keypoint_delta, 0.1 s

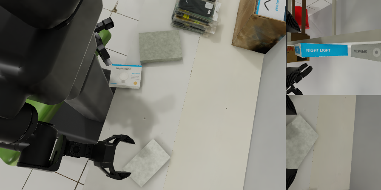R -29 845 10, 81 58 -10, -13 1 -99, 94. L -154 954 433, 56 0 -83, 0 -100 0, 68. Camera 969, 0 96 28, 100 0 0

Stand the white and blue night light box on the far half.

L505499492500505500501496500
